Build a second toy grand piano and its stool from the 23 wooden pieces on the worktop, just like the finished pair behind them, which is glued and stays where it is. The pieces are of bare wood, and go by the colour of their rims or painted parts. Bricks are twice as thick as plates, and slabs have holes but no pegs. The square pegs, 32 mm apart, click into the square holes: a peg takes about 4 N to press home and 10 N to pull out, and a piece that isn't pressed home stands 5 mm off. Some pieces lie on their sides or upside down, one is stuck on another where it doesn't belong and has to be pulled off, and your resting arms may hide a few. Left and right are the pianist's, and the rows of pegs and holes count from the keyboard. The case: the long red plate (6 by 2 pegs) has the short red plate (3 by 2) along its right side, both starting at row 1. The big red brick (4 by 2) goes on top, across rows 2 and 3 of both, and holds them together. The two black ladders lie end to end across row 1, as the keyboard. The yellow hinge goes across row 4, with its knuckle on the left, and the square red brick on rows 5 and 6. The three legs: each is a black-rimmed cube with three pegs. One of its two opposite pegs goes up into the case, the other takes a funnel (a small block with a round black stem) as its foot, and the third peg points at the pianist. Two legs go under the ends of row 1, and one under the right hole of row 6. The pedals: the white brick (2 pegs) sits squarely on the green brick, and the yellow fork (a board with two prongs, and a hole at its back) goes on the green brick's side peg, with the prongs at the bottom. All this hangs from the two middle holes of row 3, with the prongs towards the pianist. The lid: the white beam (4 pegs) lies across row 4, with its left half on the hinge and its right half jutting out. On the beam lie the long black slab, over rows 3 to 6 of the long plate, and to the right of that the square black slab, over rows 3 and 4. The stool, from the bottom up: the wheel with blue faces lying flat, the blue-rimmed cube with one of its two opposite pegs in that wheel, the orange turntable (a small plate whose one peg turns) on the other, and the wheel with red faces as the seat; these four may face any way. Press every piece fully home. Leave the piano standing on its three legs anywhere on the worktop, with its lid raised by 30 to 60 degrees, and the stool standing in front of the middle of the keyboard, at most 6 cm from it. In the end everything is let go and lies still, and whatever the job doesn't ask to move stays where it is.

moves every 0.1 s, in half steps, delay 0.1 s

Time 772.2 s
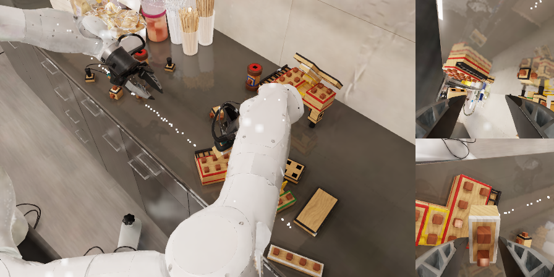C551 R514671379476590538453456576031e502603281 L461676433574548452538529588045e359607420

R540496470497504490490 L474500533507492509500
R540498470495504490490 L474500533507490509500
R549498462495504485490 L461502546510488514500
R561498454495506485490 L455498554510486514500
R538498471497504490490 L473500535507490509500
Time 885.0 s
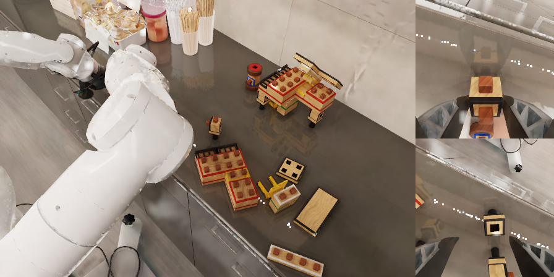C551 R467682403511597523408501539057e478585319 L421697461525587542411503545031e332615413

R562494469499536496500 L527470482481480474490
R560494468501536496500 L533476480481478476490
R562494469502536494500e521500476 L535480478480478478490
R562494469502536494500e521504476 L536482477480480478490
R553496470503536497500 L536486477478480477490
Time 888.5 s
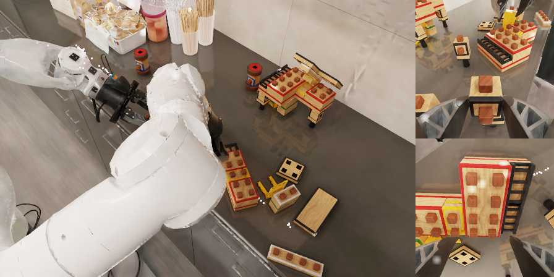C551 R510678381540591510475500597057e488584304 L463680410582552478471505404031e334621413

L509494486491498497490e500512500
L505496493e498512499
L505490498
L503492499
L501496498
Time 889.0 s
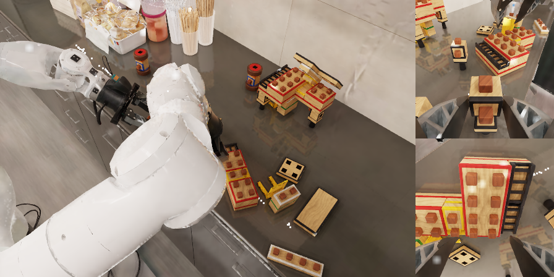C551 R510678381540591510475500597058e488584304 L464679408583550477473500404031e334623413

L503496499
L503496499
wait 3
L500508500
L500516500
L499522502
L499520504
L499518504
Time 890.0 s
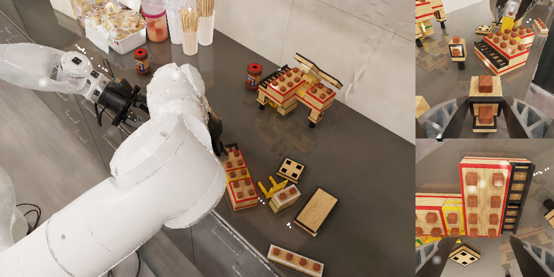C551 R510678381540591510475500597058e488584304 L465681407583550476472500404031e335623414

L497518501
L497518501
L499516502
L499510502
L499506502
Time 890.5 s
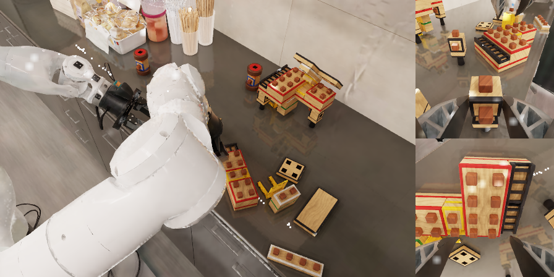C551 R510678381540591510475500597058e488584304 L465685407583550476472500404031e335624414

L499504502
L497504501
L497504501
L497504501
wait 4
L500502500
L500504500
L500504500
L502506501
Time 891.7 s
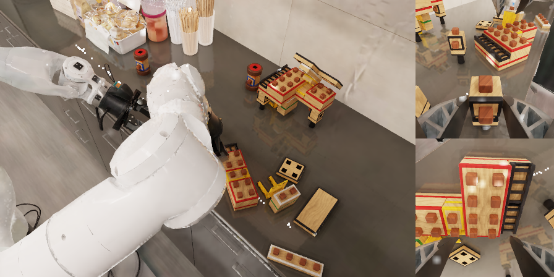C551 R510678381540591510475500597058e488584304 L464686408583550476473500404031e335624414

L502508501
L500508500
L500508500
L501512498501500503490
L498516499
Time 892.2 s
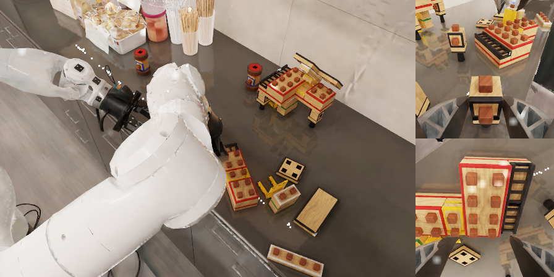C551 R510678381540591510475500597058e488584304 L464687408583550477473500404031e336625414

L496516499
L496518501499500504490
L496518501
L494518498
L494516498
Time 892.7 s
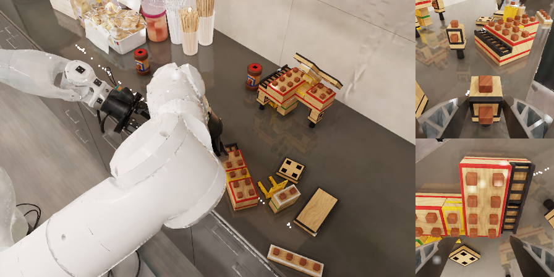C551 R510678381540591510475500597058e488584304 L465689408583550477473500404031e336625414

L494516498
L496512499
L498506499
L501504498499500502490
L503500499
hold
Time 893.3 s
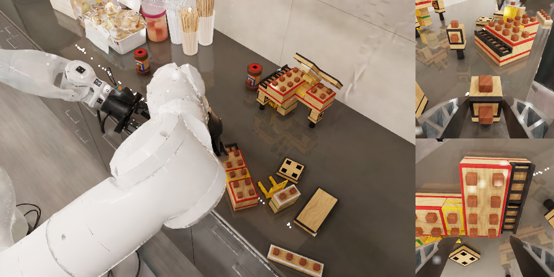C551 R510678381540591510475500597058e488584304 L465689408583550477473500404031e336625414

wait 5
L496496499501500498490
L494492498499500496490
L496494501
hold
L498500499
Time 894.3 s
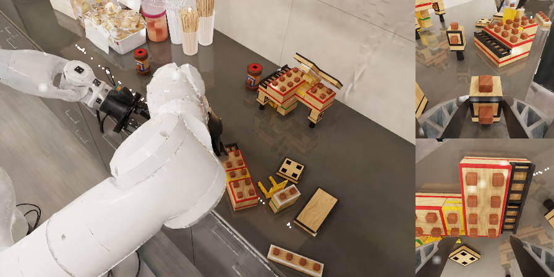C551 R510678381540591510475500597058e488584304 L464688408584549476473500404031e336625414

L500502500
L499504502
hold
hold
hold
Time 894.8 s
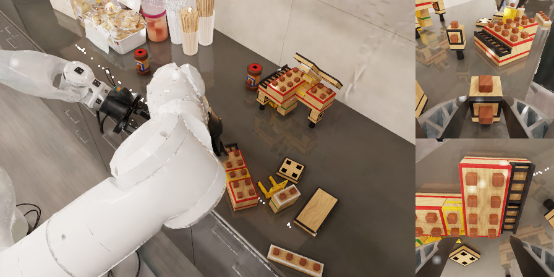C551 R510678381540591510475500597058e488584304 L464689408584549476473500404031e336625414

hold
hold
L500500500500500500514
L500500500500500500514
L500500500500500500511
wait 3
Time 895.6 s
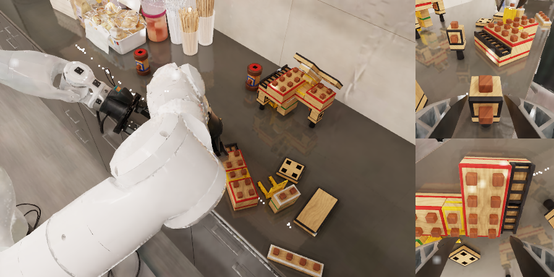C551 R510678381540591510475500597058e488584304 L464689408584549476473500404043e335625414

hold
L483482505
L467464510
L461452516
L461452514
L478470509
L497488503
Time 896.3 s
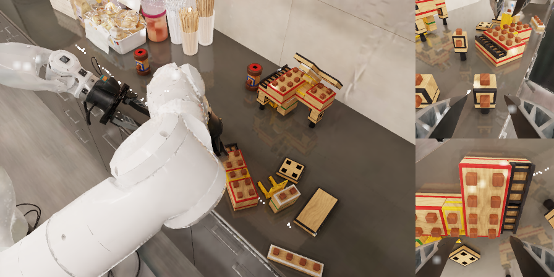C551 R510678381540591510475500597058e488584304 L456681410584549476473500404043e328621410

L501496498
L500496500
L500496500
L502496501
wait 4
R506518502
R510534501
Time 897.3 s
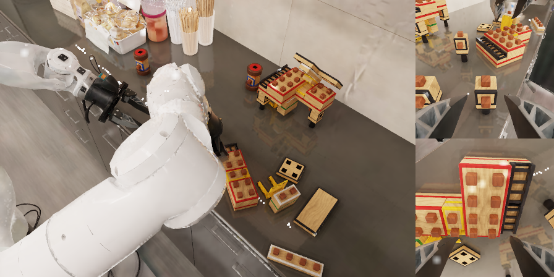C551 R510678381540591510475500597058e488584304 L456680410584549476473500404043e327621410

R511538500
R508528501
R506522502
R506520500
R506518500
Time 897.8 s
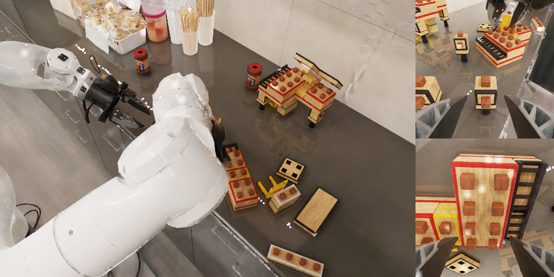C551 R512685382540591510475500597058e489588306 L456680410584549476473500404043e327621410

R506516500
R506514500
R506516500
R504514501
R502508501500502500460
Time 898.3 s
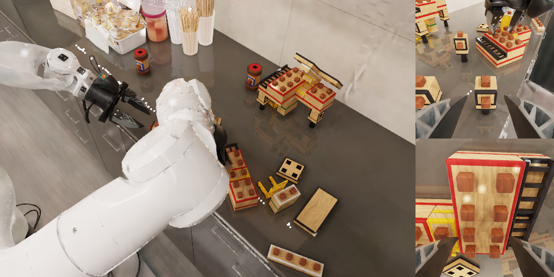C551 R513689382540591510475500597058e490590307 L456680410584549476473500404043e327621410

R502502501502502501460
R500502500502500501460
R500502500500500500460
R500502500499500502460
hold
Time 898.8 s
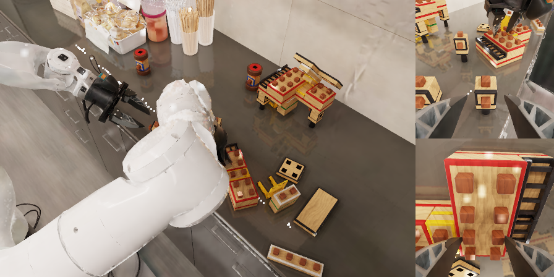C551 R513690382540591510476500597045e490590307 L456680410584549476473500404043e327621410

hold
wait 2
R501480498
R501458498
R501428503503496499490
R502412507506492500490
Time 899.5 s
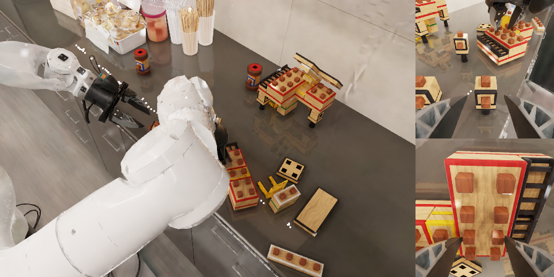C551 R513685381538592509475501597045e490588305 L456680410584549476473500404043e327621410

R505408504506492500490
R510410501504492499490
R530422494504492499490e510484455
R550434486506492500490e516494448
R563458478506494502490
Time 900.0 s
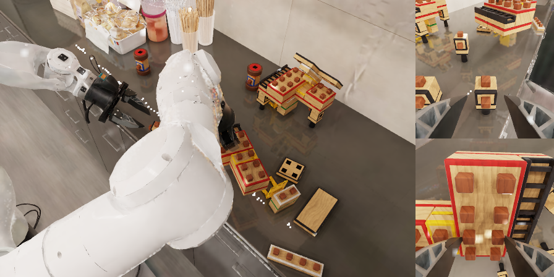C551 R517666380536592515467497594045e490581296 L456680410584549476473500404043e327621410

R567476477506494500490
R551488482
R549490481503498499490
R558490480504494499490
R554490479
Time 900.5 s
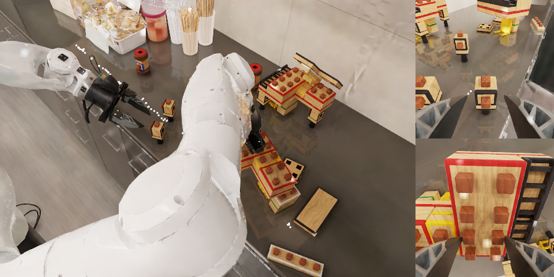C551 R530663375534592520462494592045e494583287 L456680410584549476473500404043e327621410

R551492482504498501490
R560492481504492501490e516524474
R554492479e512520477
R548494485504498499490
R557490484506492500490
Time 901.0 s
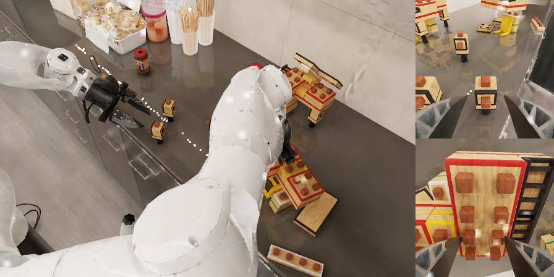C551 R543663369532592523458492590045e497587281 L456680410584549476473500404043e327621410

R554490479
R546494482504500499490
R543494486504496499490
R547494481503498499490
R534494489
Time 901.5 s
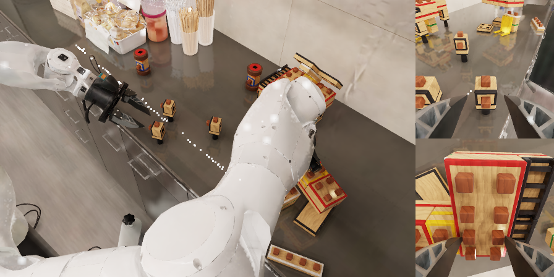C551 R554663365530591527454489588045e498590278 L456680410584549476473500404043e327621410

R524500492503498499490
R521506495
R517508495
R513504498
R513502498
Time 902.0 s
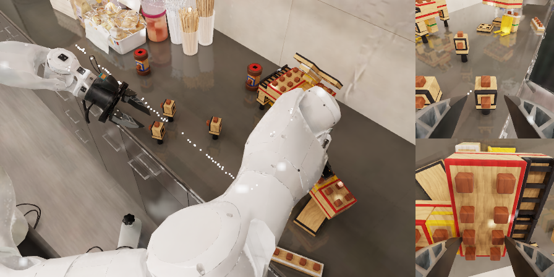C551 R560665363530591529453488587045e499592278 L456680410584549476473500404043e327621410

R513502498502498501490
R513504498
R511500498
R506496500
R504492501
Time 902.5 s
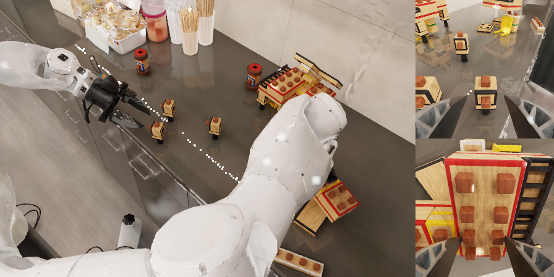C551 R562668362529591530452487587045e499594278 L456680410584549476473500404043e327621410

R504492501
R504492501
R504492501
R504492501
R501492503
R501494503
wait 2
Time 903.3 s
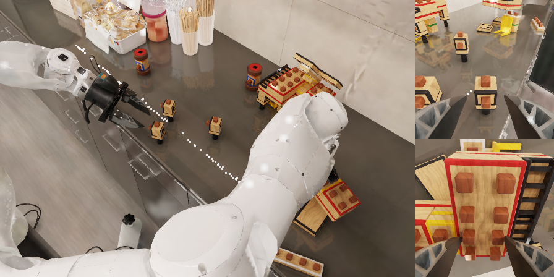C551 R563667362529591530452487587045e499594278 L456680410584549476473500404043e327621410

hold
R486502493
R471502486
R477504488
R481506489
R481506489
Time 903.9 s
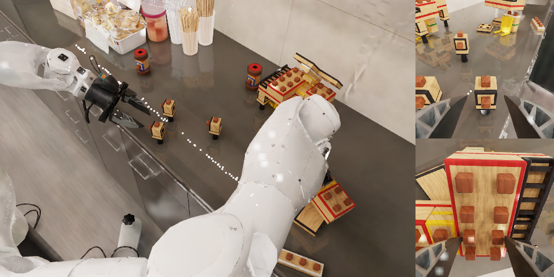C551 R559667360529591530452487587045e499593274 L456680410584549476473500404043e327621410

R479506488
R482504490
R488504492
R489506494
R487508493
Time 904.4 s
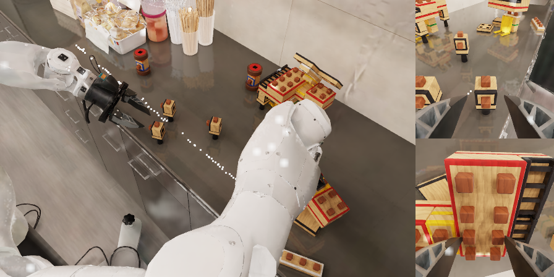C551 R555668358529591530452487587045e499592270 L456680410584549476473500404043e327621410

R486508491
R490506492
R495504496
R499504497
R501504498
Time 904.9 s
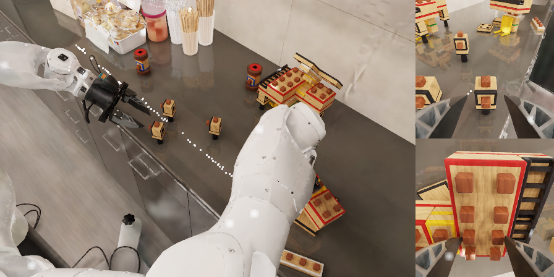C551 R553669357529591530452487587045e499592268 L456680410584549476473500404043e327621410

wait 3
R498504499
R498506499
R498506499
R500506500
R500508500
R500508500
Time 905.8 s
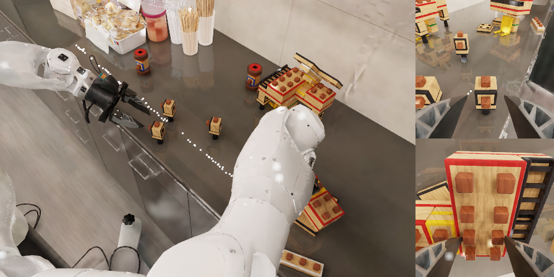C551 R553670357529591530452487587045e499593268 L456680410584549476473500404043e327621410

R499508502
R499510502
R497514501
R496516501497498501490
R494516498
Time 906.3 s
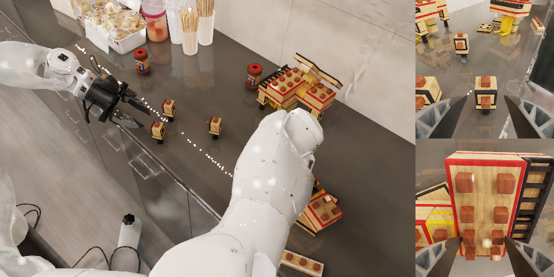C551 R553672357529591530452486587045e499593268 L456680410584549476473500404043e327621410

R492518497
R493522495
R491524495
R491520495
R492518493
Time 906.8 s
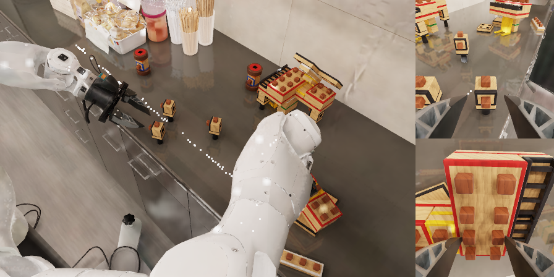C551 R553673358530590531452487587045e499594269 L456680410584549476473500404043e327621410

R495512496
R497508497
R499504497497500501490
R500502500
hold
hold
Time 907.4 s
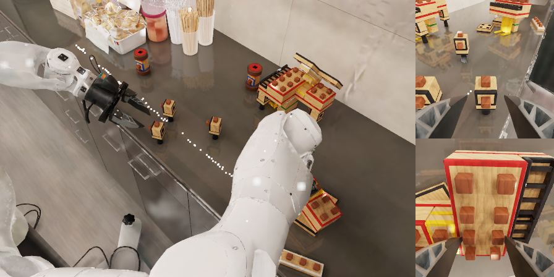C551 R553673358529591530452487587045e499593269 L456680410584549476473500404043e327621410

hold
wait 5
R499480497 L495490515502500507532
R499458497 L489482530505500517532
R503430503503494497490 L488468547508500520518
R506416508503488497490 L486464552507500522500
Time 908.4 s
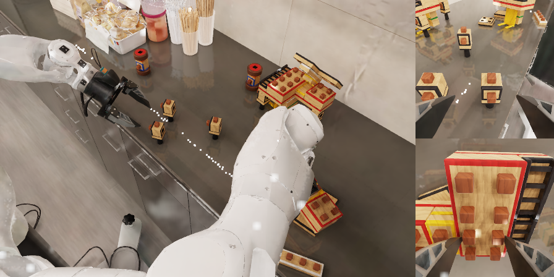C551 R552669356528592528451488586045e499592269 L454678414579557477472499404073e327620410

R508436507503492497490 L493472538506500513500
R506436508503494497490 L494476536506500513500
R500426506501490498490 L487476542505500521500
R505432510503492497490 L496472535504500512500
R497434514503492497490 L500488513
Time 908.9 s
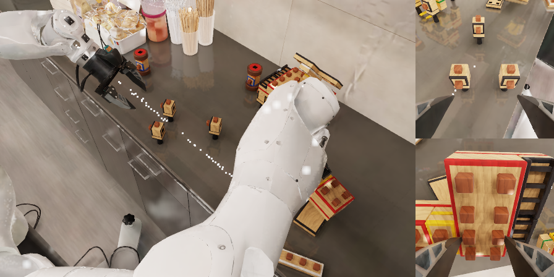C551 R552654357526592530444489582045e497587268 L451671424568570480472500404074e331618412

R486430516501490496490 L499500502
R491438518504492495490
R477456530503492497490
R458464540501490498490
R464468536501490498490
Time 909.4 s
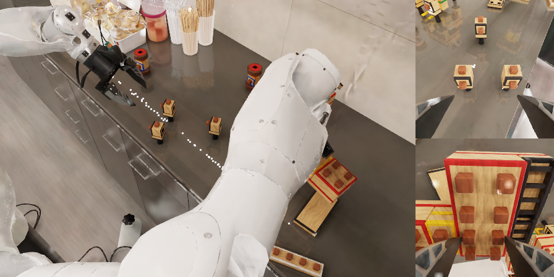C551 R548644361525592531438490578045e495583270 L451671425568571480472500404074e331618412

R465480534501490498490
R456488542501490498490
R459488539501490498490
R460488537501490496490
R453488543501490496490
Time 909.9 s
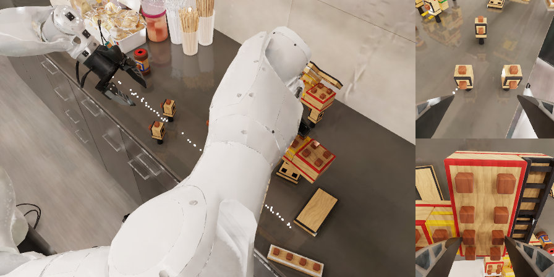C551 R538642369523592532431492572045e493580276 L451671425568571480472500404074e331618412

R459488539503490499490
R461488537503490499490
R452490545501490496490
R456490540501492498490
R460490537501490498490
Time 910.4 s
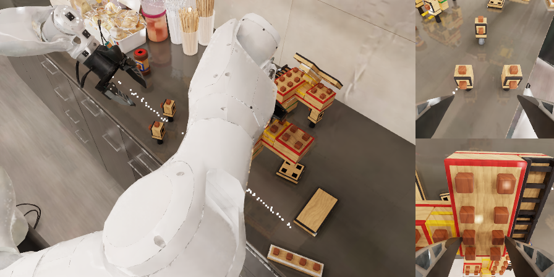C551 R527641379521592534425493566045e492578281 L451671425568571480472500404074e331618412

R456490542501490496490
R460490537503490499490
R458492536503490499490
R453494543501490498490
R459490539501490498490
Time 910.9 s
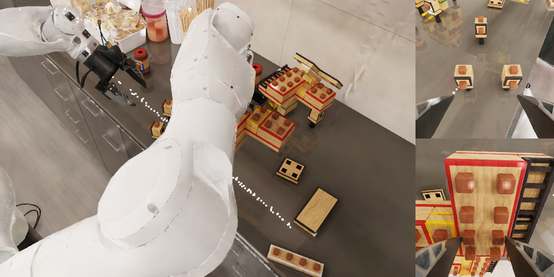C551 R516641388520592535420494560045e490577287 L451671425568571480472500404074e331618412

R461490537503492499490
R455490544503490499490
R460492537503490499490
R461490537503492499490
R455490544501490498490
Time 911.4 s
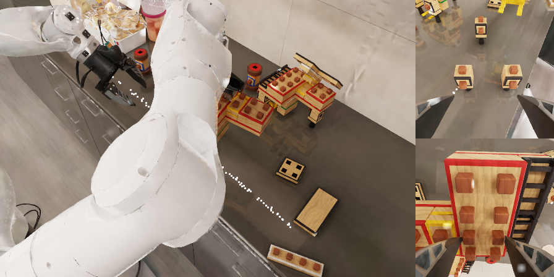C551 R506641397517592536415495553045e487576295 L451671425568571480472500404074e331618412

R459490539503492499490
R462490535503492499490
R455490544503490499490
R460490537503490499490
R462490535503492499490
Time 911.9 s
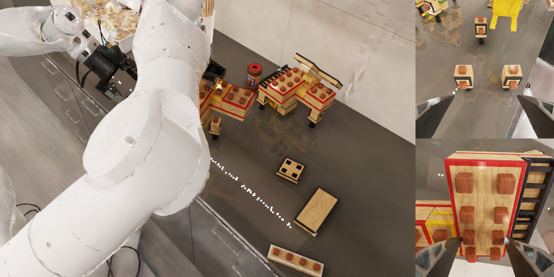C551 R495641406515592537411496546045e483576303 L451671425568571480472500404074e331618412

R455490544501490496490
R458492536501490498490
R462500535503492499490
R459506543503490497490
R460504535503490499490
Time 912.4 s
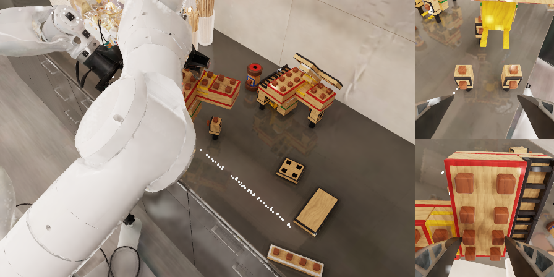C551 R485642415514591538408499538045e479577311 L451671425568571480472500404074e331618412

R475522523502492501490
R481544523503490499490
R479536516502492501490
R487536506502494501490
R498538506503494497490
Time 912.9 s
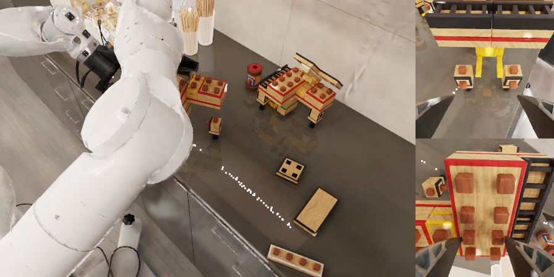C551 R479651420512591539405499531045e478582316 L451671425568571480472500404074e331618412

R497544501500494500490
R499522502
R502516501
R501516503
R499518502
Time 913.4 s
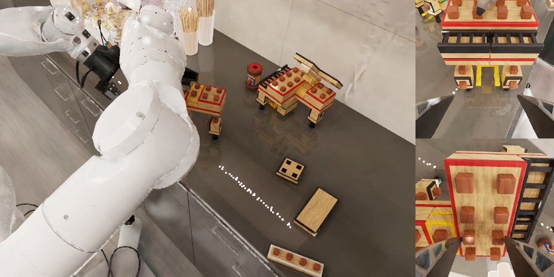C551 R478660420511591540404500528045e480585317 L451671425568571480472500404074e331618412

R501512503e495494502
R501510503e493492502
R501506503
R501506503
R499508504
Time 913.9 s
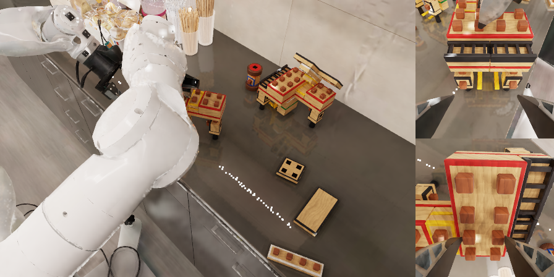C551 R479665420511591540404499528045e480586318 L451671425568571480472500404074e331618412

R499506502
hold
R499494504
R501492504
R501492504
R501494504
R501494504
R499494502
